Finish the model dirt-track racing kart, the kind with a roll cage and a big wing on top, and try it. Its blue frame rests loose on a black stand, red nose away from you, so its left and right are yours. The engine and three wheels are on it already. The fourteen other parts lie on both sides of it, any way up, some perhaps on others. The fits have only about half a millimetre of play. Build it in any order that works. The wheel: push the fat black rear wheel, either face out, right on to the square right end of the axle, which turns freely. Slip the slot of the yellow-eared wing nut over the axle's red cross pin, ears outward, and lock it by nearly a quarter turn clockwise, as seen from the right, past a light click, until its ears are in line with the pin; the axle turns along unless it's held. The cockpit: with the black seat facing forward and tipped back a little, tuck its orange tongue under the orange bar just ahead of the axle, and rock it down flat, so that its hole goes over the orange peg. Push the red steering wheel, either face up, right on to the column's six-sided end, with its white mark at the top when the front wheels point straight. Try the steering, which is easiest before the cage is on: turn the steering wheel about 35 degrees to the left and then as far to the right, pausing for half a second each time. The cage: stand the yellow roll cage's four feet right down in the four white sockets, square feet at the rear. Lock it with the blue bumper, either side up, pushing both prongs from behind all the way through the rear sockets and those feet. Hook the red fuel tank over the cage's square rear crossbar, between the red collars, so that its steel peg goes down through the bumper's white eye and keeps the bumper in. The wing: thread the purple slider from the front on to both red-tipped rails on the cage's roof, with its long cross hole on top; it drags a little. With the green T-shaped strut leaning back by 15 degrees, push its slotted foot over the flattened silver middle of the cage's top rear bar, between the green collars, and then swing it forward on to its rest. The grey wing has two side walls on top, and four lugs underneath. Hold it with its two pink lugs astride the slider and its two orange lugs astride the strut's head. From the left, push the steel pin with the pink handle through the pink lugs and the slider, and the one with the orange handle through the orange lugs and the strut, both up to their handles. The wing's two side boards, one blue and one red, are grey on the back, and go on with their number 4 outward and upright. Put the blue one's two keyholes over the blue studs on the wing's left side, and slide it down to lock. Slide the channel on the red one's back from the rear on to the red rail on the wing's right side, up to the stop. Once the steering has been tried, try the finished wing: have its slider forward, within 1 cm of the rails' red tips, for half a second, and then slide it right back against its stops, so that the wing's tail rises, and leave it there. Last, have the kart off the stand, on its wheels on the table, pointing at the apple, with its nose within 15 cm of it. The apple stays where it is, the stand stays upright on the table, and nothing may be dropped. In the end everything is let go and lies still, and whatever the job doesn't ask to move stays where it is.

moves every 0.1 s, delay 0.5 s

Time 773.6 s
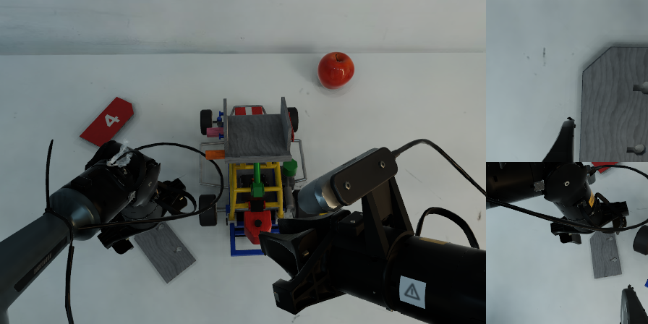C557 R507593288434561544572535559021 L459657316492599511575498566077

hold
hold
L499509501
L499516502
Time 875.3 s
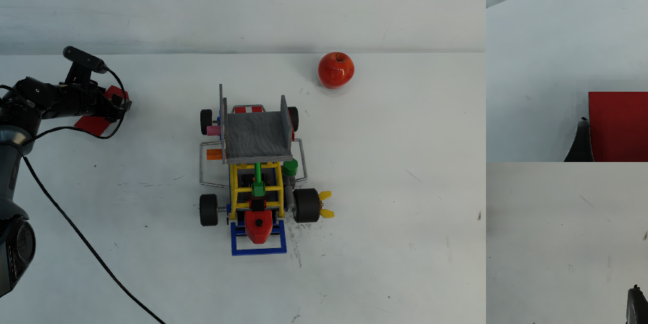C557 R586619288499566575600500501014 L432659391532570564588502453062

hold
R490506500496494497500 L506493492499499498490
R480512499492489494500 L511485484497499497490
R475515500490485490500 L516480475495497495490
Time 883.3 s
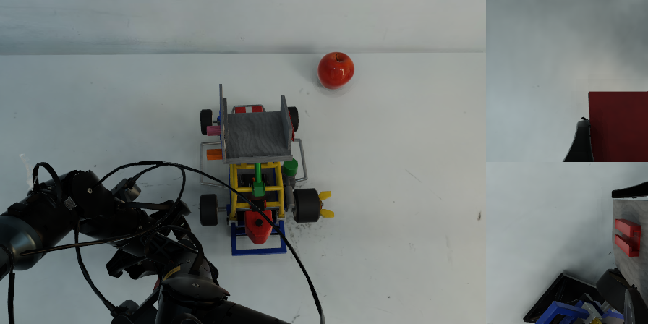C557 R479637297485584553432453556017 L474654304544590503574462556062

hold
hold
hold
hold
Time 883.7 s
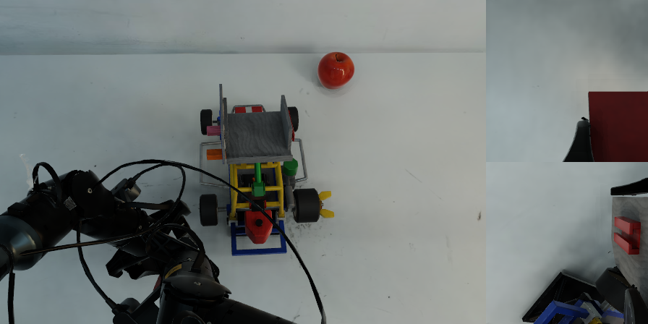C557 R479637298485583553432452556011 L474654304544590503574462556062

L500500500499500500514
L500500500499500500511
L496491500500500500508
L491480500
L488472500
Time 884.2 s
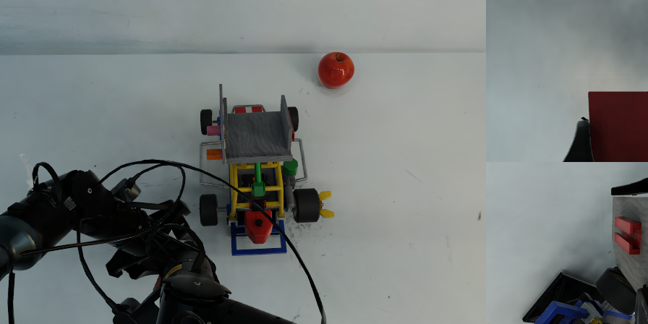C557 R479637298485583553433452556004 L473654304544590504574462556062

L486467500
L490476500
L495486500
L498492501
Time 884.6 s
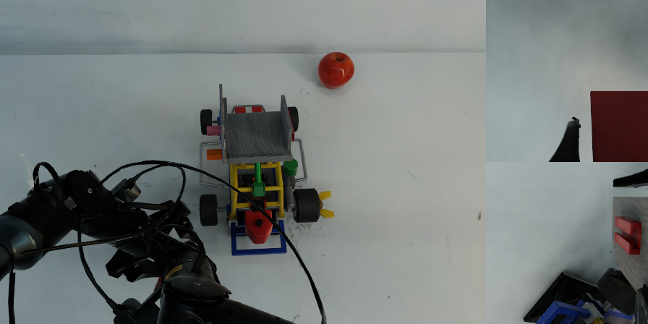C557 R480637297485583553432452556004 L473654304543590503574462556072

L499494501
L499494501
L499494502
L499495502
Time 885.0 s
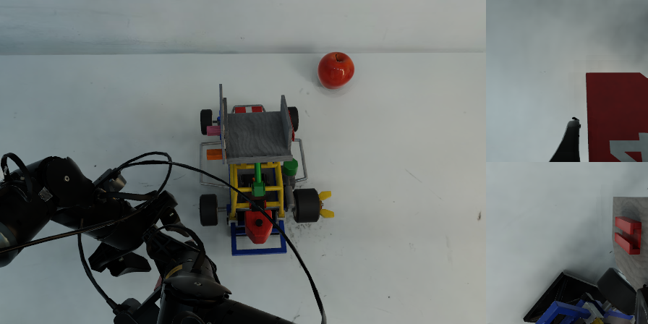C557 R480637297485583553432452556004 L470647304544590503574462555072

L499496501
hold
hold
hold
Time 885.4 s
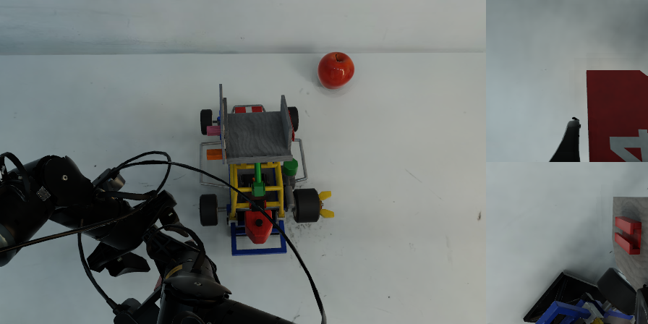C557 R480637297485583553432452556004 L469646304544590503574462555072

hold
R498491490496498506498 L499500505499498499500
R496482480493496513498 L497499510498496498500
R495477475490495519498 L497500512496495496500
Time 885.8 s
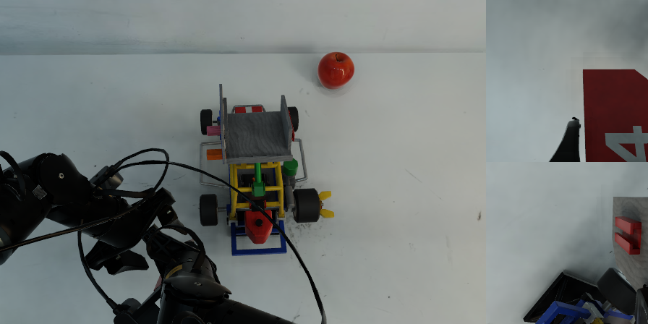C557 R480637297485583553432452556004 L469645304544590503574462555072

R494477475489495522498 L499503511495494495500
R497478481490496523498 L501504509494493494500
R499479485491497524498 L502503509495493494500
R501477489492499525498 L503503509495493494500
R502474493494501525498 L503502508495493494500
R505472497495504525498 L503503507494493494500
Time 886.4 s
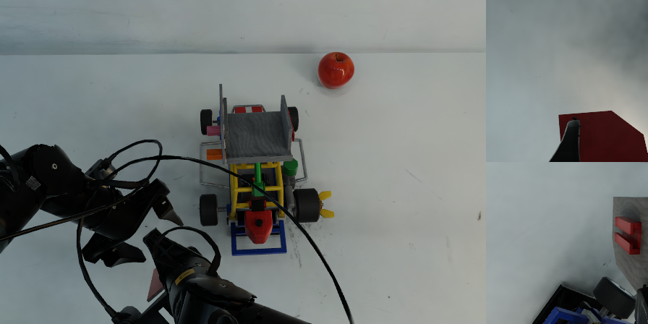C557 R479632292472584547438447558004 L468644307545589504571461558072

R508470501496505525498 L504503507494493494500
R512470506497508525498 L504503507494493494500
R516470510499509525498 L505503506495493494500
R521471514500511524498 L505502506495493494500
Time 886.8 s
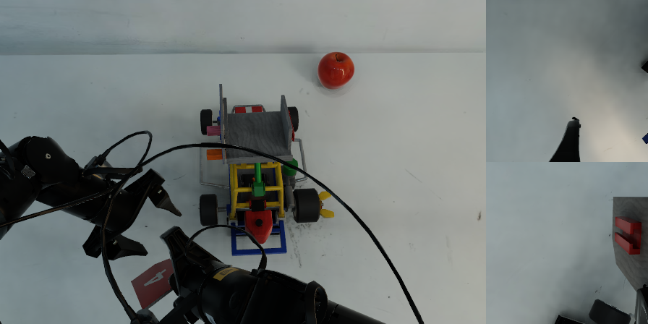C557 R479624288451578538451439562004 L467644310549587504565460565072

R524471517501513523498 L505502506495494494500
R529474519502515521498 L504503506494494494500
R533476521502516520498 L505503505494494494500
R524483516502512515498 L504503504496495496500
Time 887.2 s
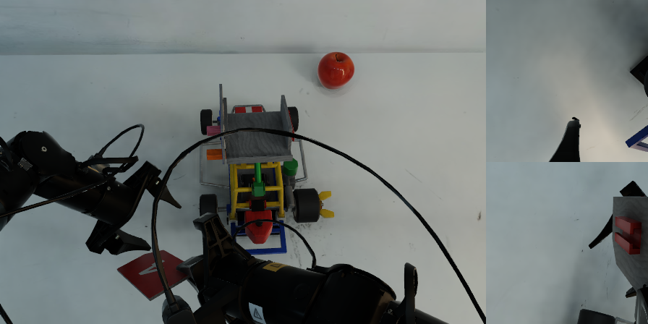C557 R483616288434564539473432568004 L467644313554584504557460571072

R526485517502513513498 L504503504496495496500
R531487519502514513498 L504502504496495495500
R529489517502513511498 L504503504496495496500
R532490517502514511498 L505503504496495495500
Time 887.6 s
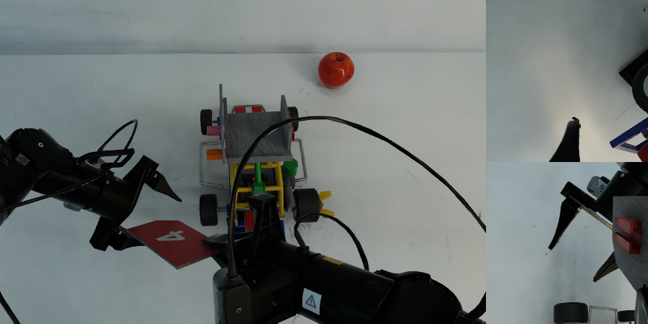C557 R491607293427548549499428569004 L468644315558582505550460577072

R537490518502516512498 L505503504496495495500
R535492517501515511498 L504503504496495496500
R537493517502516510498 L504503504496495496500
R540494516502516510498 L504503504496495495500
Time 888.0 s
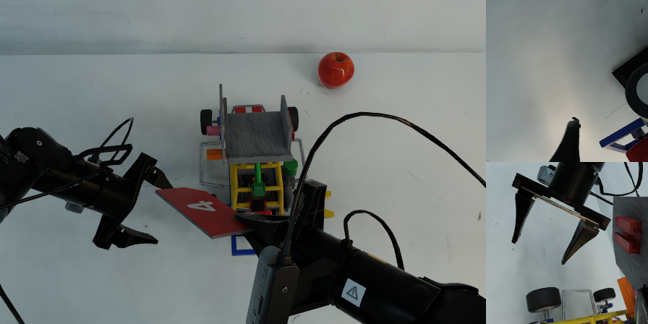C557 R500603298429536560518427566004 L469644316560580505545461580072

R540496515502516508498 L504503504496495495500
R542497514502516508498 L504503504496495495500
R544499514502517507498 L505503504496495496500
R543500513502517507498 L505503504496495496500
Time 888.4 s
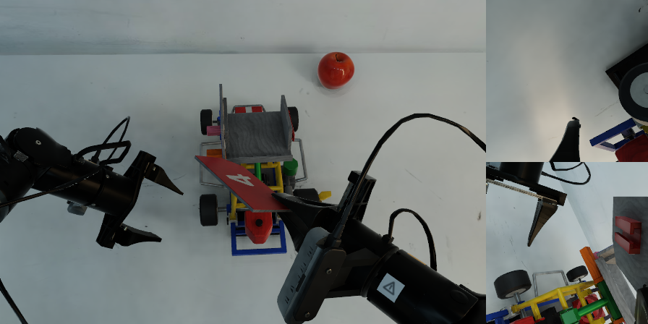C557 R510600303436528571536429560004 L469644317563578506540462584072

R545502511502517506498 L505503504496495496500
R547503510502518505498 L505503504496495495500
R547504509502518504498 L504503505496495495500
R548505508501518504498 L504503505496495495500
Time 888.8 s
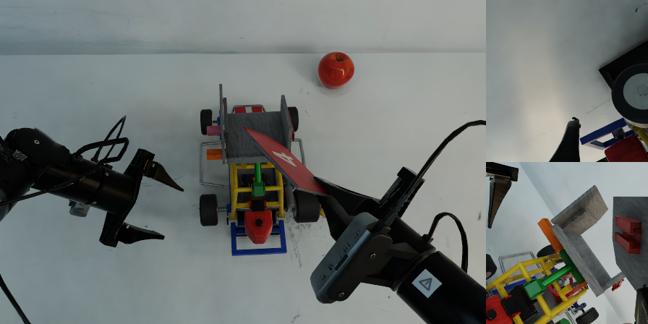C557 R524599308448521583552431551004 L470644318565575507534463587072

R549507507501518503498 L504504504496495496500
R549508505501518503498 L505503504496495496500
R549510504500519503498 L505503504496495495500
R549511503500520504498 L505504505496494495500
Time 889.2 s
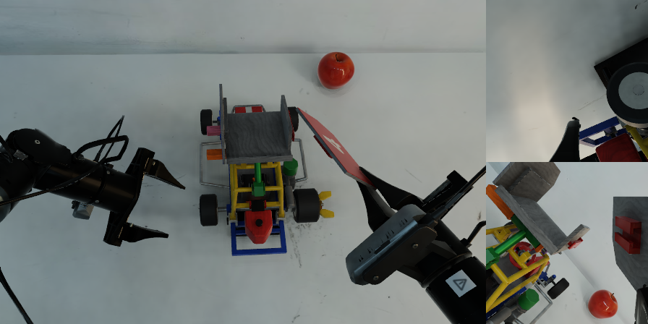C557 R536600311460517590563434541004 L471644319567574507529465589072

R543510502500518504498 L504504505496494496500
R528509502498517509498 L504505504495494495500
R515509503497516514498 L505507505495493495500
R493510503495513517498 L505507505495493495500
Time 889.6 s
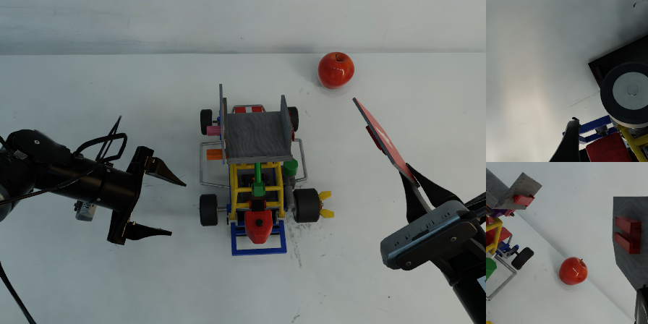C557 R550602313477516596572436528004 L472644320570571508524466591072

R475510504494509518498 L505508504495493495500
R472508503495505515498 L505508502495494496500
R469508501495504514498 L505508502495494496500
R465509499494504515498 L505508502495494496500
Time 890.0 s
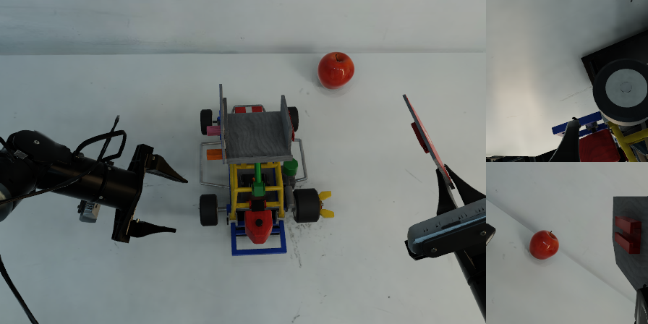C557 R562605314494515599580442514004 L473644321572568509518468593072

R462510498494504515498 L505508502495494496500
R461511497494503516498 L505509501495494496500
R461511497494503515498 L506510501495494497500
R461511496494503515498 L506510501495495497500
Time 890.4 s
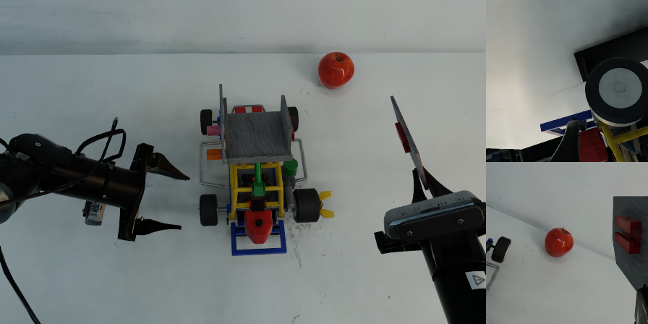C557 R554607315498520598590458510004 L474645322575566511512471595072

R473509497495503510498 L505509500496496497500
R477509498496503509498 L506509499496496497500
R478508499496503508498 L506510499496496497500
R479508499496503508498 L506510499496496498500
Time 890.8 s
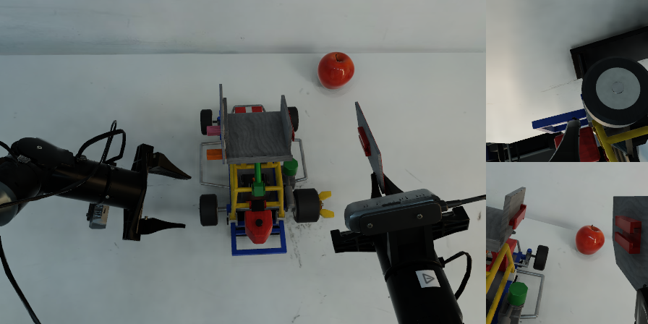C557 R540609314496525597596475510004 L475645323576563513506473596072

R481507498497502507498 L506509499496497498500
R485507499497502505498 L507509498496497498500
R488506499498502504498 L506508498496498498500
R493505499498502502498 L506508498497498499500
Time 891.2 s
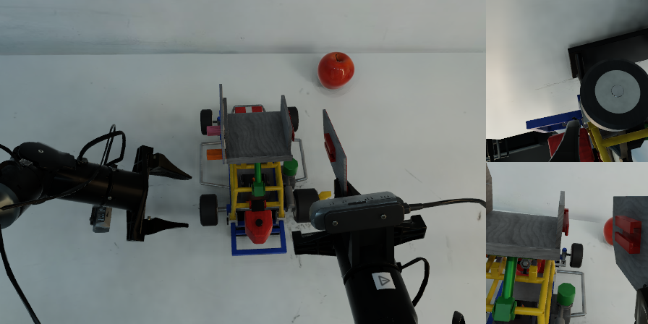C557 R530611313494529595599489510004 L476646323577562515501476597072

R495506502 L506509498497498499500
R496506505 L507510497497498499500
R496506507499501500498 L508511496496498498500
R496506507 L508511496496497498500
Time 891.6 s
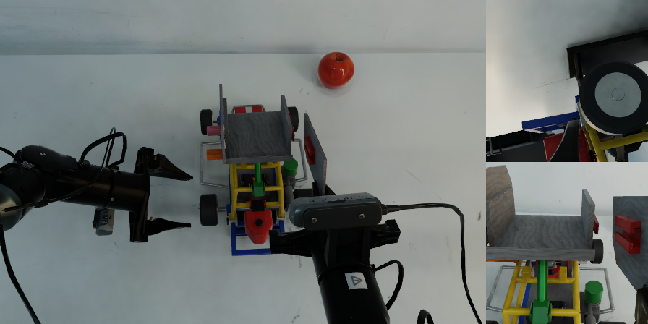C557 R523612312493531595600497509004 L476647323578561516498477597072

R497506506 L507510497497498499500
R497505504 L505509498497498499500
R497503503 L504508498
R498502503 L504507497
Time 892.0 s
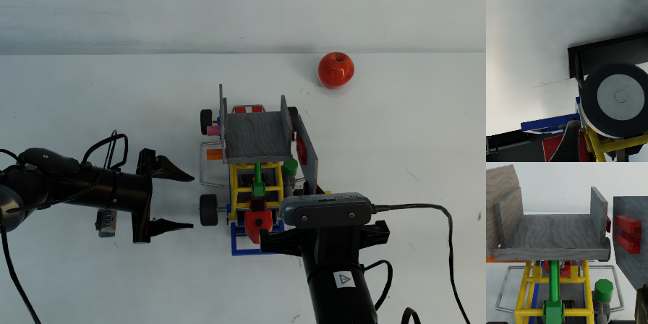C557 R520613313493532594600499508004 L477648323578560516496479598072

R498502502 L504507497
R499502501 L504507498
L503506498
L502504499
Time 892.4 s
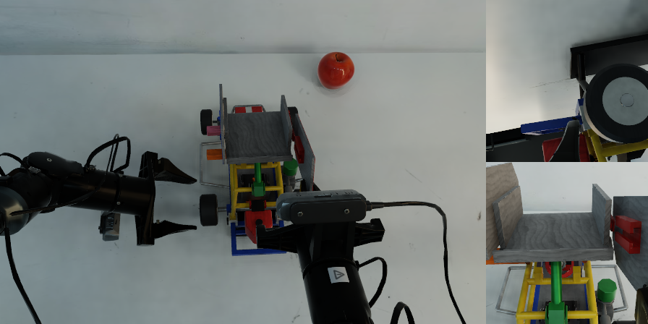C557 R520614314493533594600500507004 L478648323578560516495480598072

hold
hold
hold
hold
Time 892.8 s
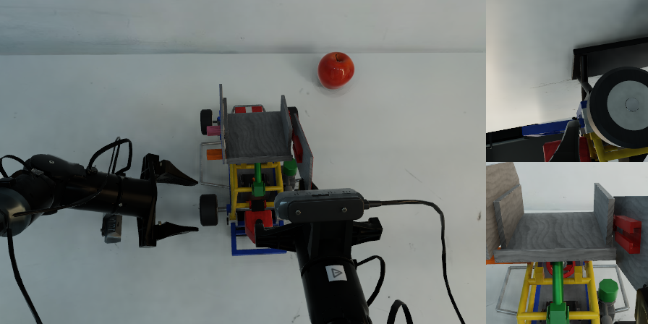C557 R520615314493533594600500507004 L479650322578560516494481598072

R500500501 L506504501
R499501502499500501498 L511507502
R499501502 L513509502
L511508503
R500501501 L508505503
L507504503
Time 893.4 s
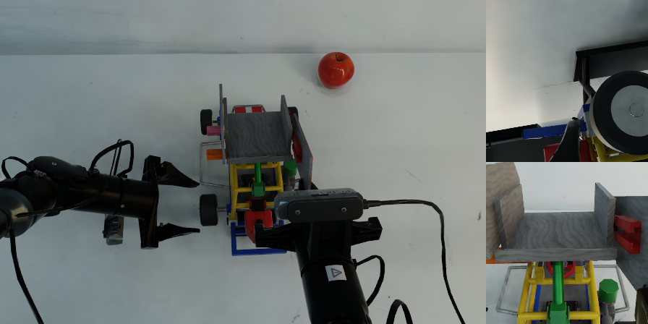C557 R520615315493533594600500507004 L479650322579560516493482598072

L507503503
L507503503
L507503504
L505502504
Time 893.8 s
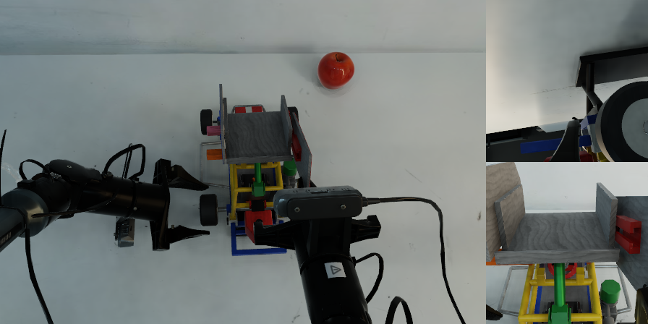C557 R519615315493533594600500508004 L483653322578560515493484598072

L503500504
L501498504
L501497504
L500496504
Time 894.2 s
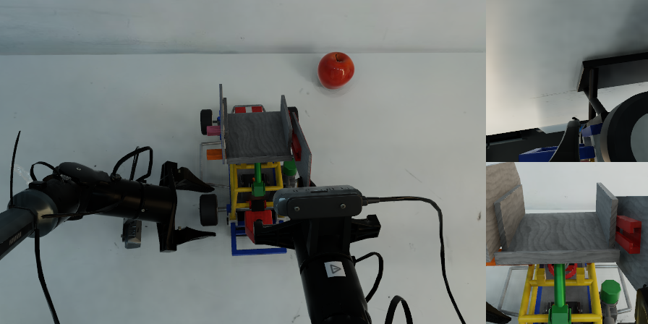C557 R519615315493533594600501508004 L485655322578560515493484598072

L500497503
L500498501
hold
hold
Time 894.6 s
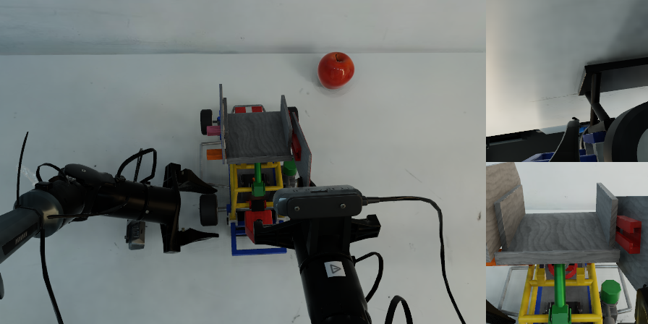C557 R519615315493533594600501508004 L486657323578560515493484598072

L500499500501500500460
L500499500501500500460
L500499500501500500460
L500500500500500500460
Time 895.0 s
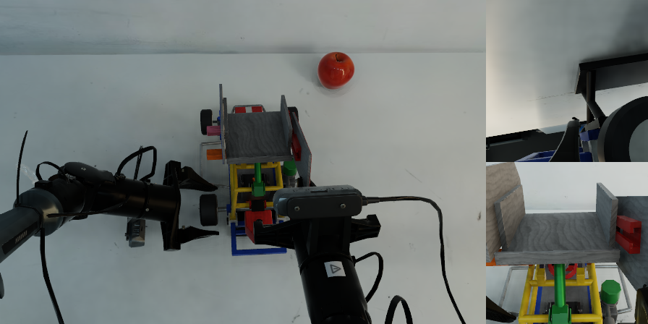C557 R519615315493533594600501508004 L486656323578560516493483598072

L500500500500500500460
L500499500500500500460
R500500501
R500501502
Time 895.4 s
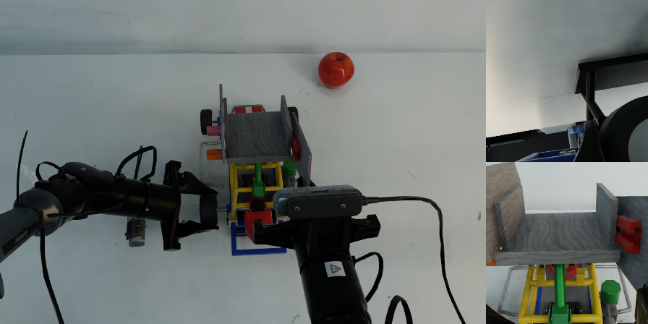C557 R519615315493533594600501508004 L486656323578560516494482598054

R500501502
R499501502
R499500502
R499500502
R499501501
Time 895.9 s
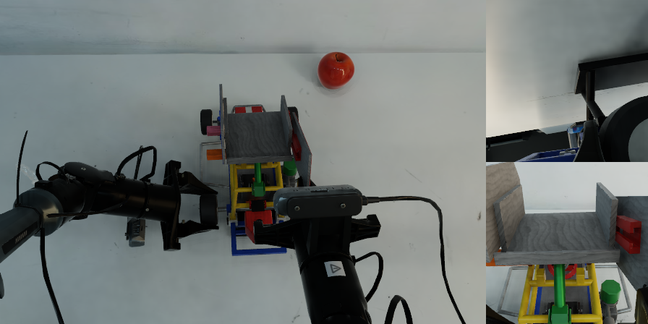C557 R519615315493534594600501508004 L486656323578560516494482598054

R499502500
R500502500
R499502499
R499502498
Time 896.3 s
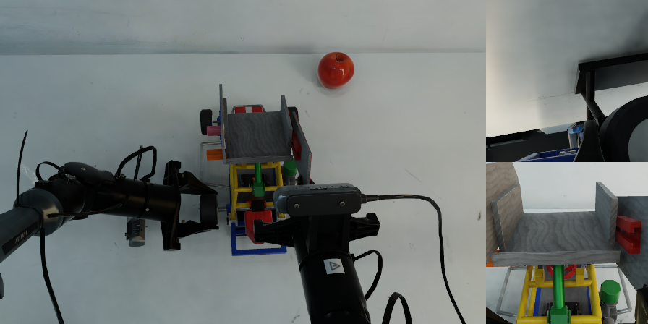C557 R519615316493534594600501507004 L486656323578560516494482598054

R500503498
R500503499
R500503500
R499502501
R499502501
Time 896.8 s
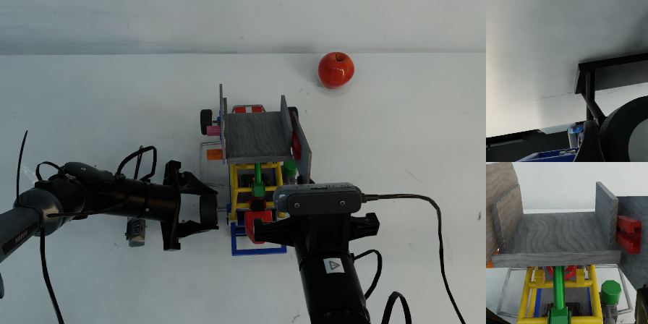C557 R519615316493534594600501507004 L486656323578560516494482598054

R500502502
R499502503
R499503504503500499498
R499504505505500499498
R499505505507500499498
R500505505508500499498
R500507505509500499498
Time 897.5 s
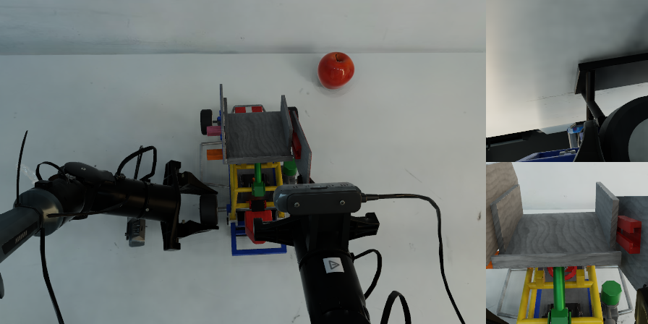C557 R519615316493534594600501507004 L486656323578560516494482598054

R500508505510499499498
R500506504507499499498
R500506504507499499498
R500506505508500499498
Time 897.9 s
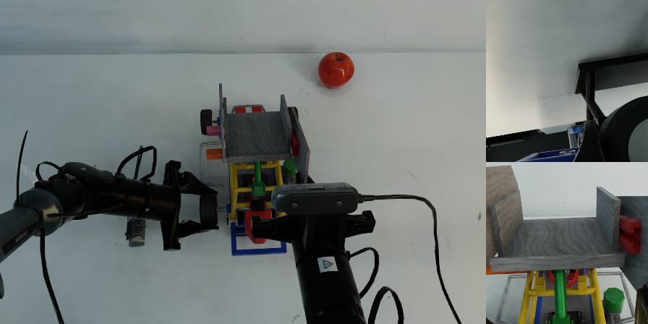C557 R519616318493529595600502507004 L486656323578560516494482598054

R500506505508500499498
R500504506506499499498
R500503506503499499498
R501502505
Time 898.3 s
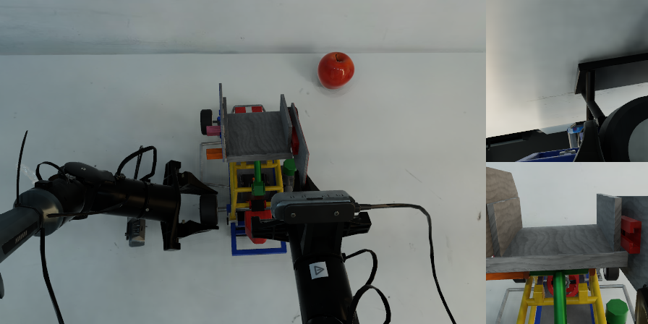C557 R519618320493521598600502507004 L486656323578560516494482598054

R500501506
R500501507
R499501507
R499501507
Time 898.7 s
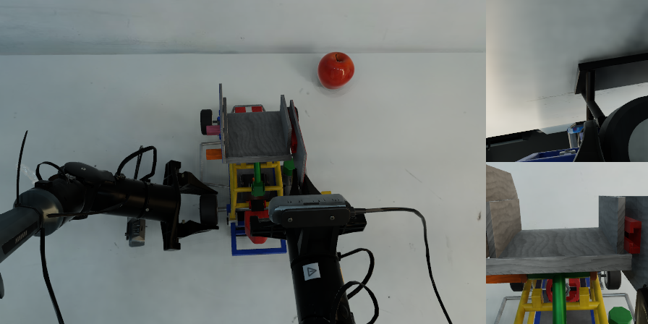C557 R518620322493515599600501507004 L486656323578560516494482598054

R499502507
R499501507
R499501507
R499502508
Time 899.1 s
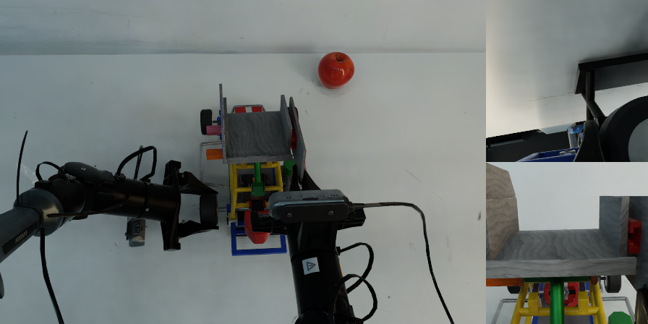C557 R519620324493514599600500507004 L486656323578560516494482598054

R499502507
R499501506
R499501505
R499501505
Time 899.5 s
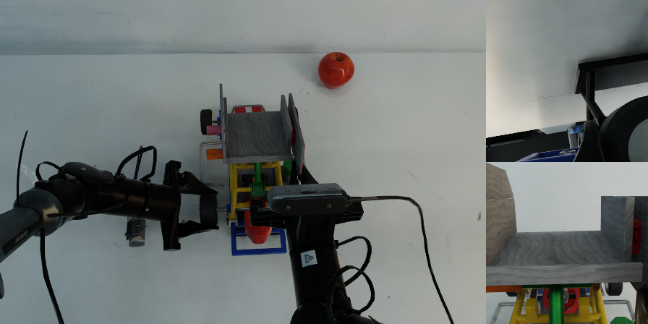C557 R518621327493514599600500507004 L486656323578560516494482598054

R499501504
R499501504
R499501504
R500501504
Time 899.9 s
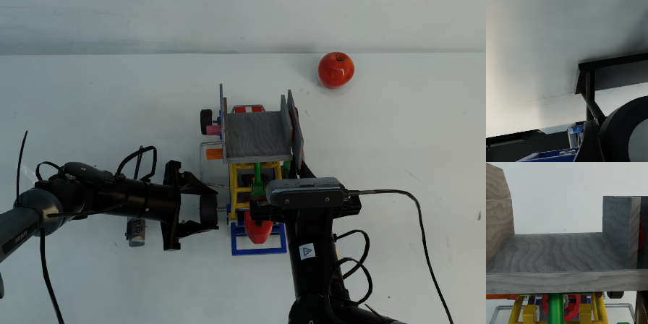C557 R518621328493514599600500507004 L486656323578560516494482598054

R500501505
R500501504
R500501504
R500501503
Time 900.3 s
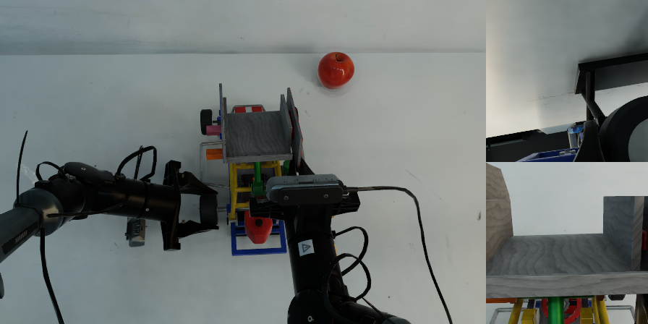C557 R518622330493514599600500507004 L486656323578560516494482598054

R500501503
R500502503
R500502503
R500501502
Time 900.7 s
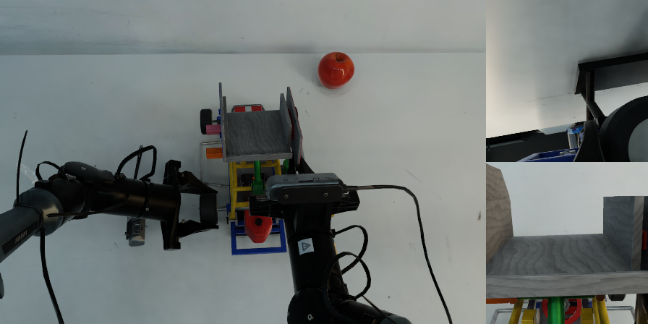C557 R518622330493514599600501507004 L486656324578560516493482598054

R500501502
R500501502
R500501502
R500501501
R500500500 L500500500
R500500500500500500514 L500500500500500500517
